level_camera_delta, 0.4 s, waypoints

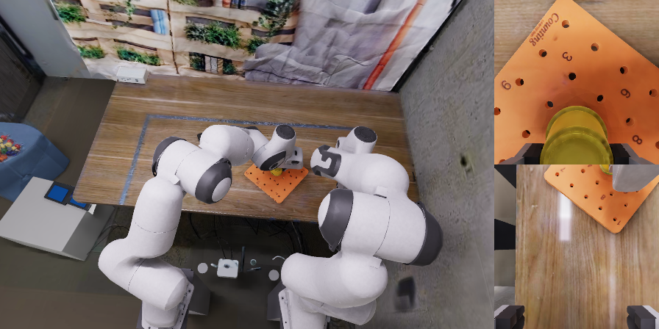R 368 1048 511, -1 100 0, 8 0 100, 76. L 148 1166 595, 0 100 0, 100 0 -7, 45. Camera 1222, 1 88 47, 100 -2 0

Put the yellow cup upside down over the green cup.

R500499500500500500502 L501508500500499500493
